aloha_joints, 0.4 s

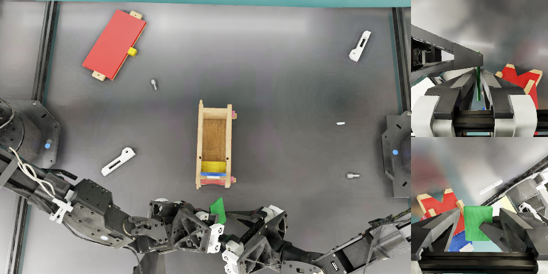R joints 38 19 24 -78 46 -24, -166 -12 83, 31 75 -59, -59 63 50, 49. L joints -30 12 22 51 34 38, -154 12 101, 14 -64 -75, 32 75 -58, 3. Camera -173 14 812, 25 2 -97, 3 -100 -1
[-0.525, 0.207, 0.387, 0.892, 0.591, 0.667, 0.05, 0.661, 0.337, 0.414, -1.357, 0.806, -0.413, 0.82]

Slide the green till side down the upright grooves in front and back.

[-0.525, 0.207, 0.387, 0.891, 0.591, 0.667, 0.00, 0.725, 0.231, 0.493, -1.295, 0.868, -0.432, 0.83]
